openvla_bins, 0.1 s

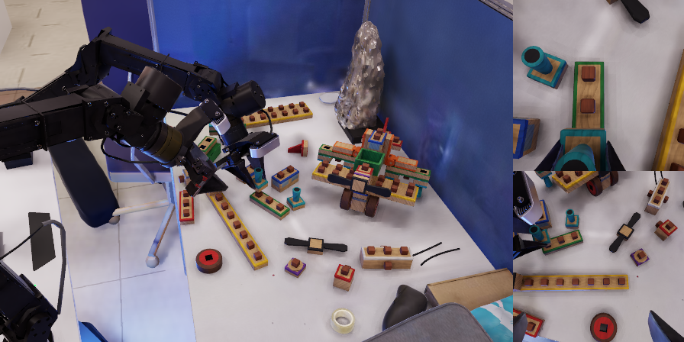R -79 1 840, 62 38 69, 45 55 -70, 88. L 1 21 1065, 44 88 17, -68 46 -57, 31. Camera 740, 0 -78 -63

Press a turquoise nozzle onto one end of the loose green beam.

128 128 128 128 128 128 255 128 130 129 128 128 129 0
